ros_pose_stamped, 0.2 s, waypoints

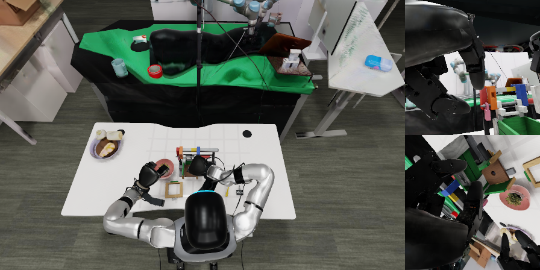R 281 1 214, 27 -11 -96, 32 95 -2, 23, tips -8 72 127, 1 104 125, -44 50 62. L 303 160 214, 59 -51 -63, -20 67 -72, 25, tips -15 -70 126, -14 -105 125, -52 -47 58. Camera -146 11 1138, 57 -3 -82, -7 -100 -1
right_pose: {position: {x: 0.2807, y: 0.0008, z: 0.2141}, orientation: {x: 0.159, y: 0.976, z: -0.035, w: 0.144}}
right_gripper: {position: 0.0229}
right_thumb: {thumb_x: -0.0084, thumb_y: 0.0719, thumb_z: 0.1270}
right_index: {index_x: 0.0006, index_y: 0.1045, index_z: 0.1252}
right_middle: {middle_x: -0.0437, middle_y: 0.0504, middle_z: 0.0620}
left_pose: {position: {x: 0.3027, y: 0.1597, z: 0.2137}, orientation: {x: -0.212, y: 0.878, z: -0.349, w: 0.250}}
left_gripper: {position: 0.0253}
left_thumb: {thumb_x: -0.0146, thumb_y: -0.0701, thumb_z: 0.1258}
left_index: {index_x: -0.0136, index_y: -0.1050, index_z: 0.1247}
left_middle: {middle_x: -0.0516, middle_y: -0.0473, middle_z: 0.0584}

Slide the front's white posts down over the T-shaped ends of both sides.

right_pose: {position: {x: 0.2814, y: 0.0252, z: 0.2056}, orientation: {x: 0.103, y: 0.984, z: -0.018, w: 0.144}}
right_gripper: {position: 0.0000}
right_thumb: {thumb_x: -0.0084, thumb_y: 0.0721, thumb_z: 0.1270}
left_pose: {position: {x: 0.3025, y: 0.1595, z: 0.2136}, orientation: {x: -0.212, y: 0.878, z: -0.349, w: 0.251}}
left_gripper: {position: 0.0307}
left_thumb: {thumb_x: -0.0146, thumb_y: -0.0703, thumb_z: 0.1257}
left_index: {index_x: -0.0135, index_y: -0.1045, index_z: 0.1245}
